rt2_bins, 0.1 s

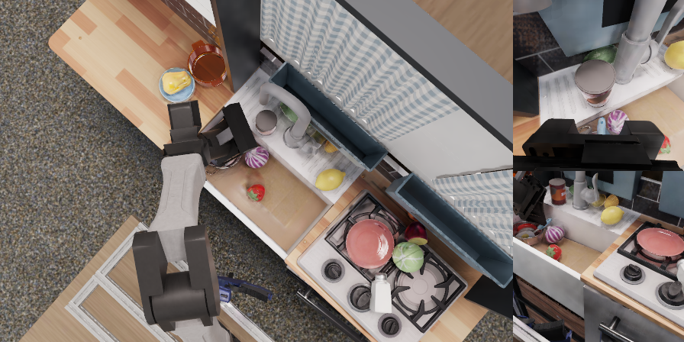R 346 267 -40, 68 -30 -67, -42 -91 -2, 27. Camera 267 143 879, 6 6 -100, 67 -74 0

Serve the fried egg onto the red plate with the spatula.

0 129 127 126 128 128 128 163
